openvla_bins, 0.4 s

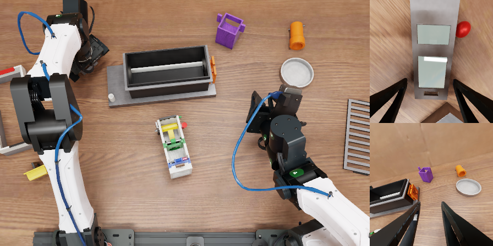R 189 -63 812, -10 -76 65, 96 9 25, 40. L -289 -169 976, -16 18 97, 66 -71 24, 85. Camera 895, 1 -31 -95

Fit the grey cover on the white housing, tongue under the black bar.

128 128 128 128 128 128 108 128 128 128 128 129 129 122
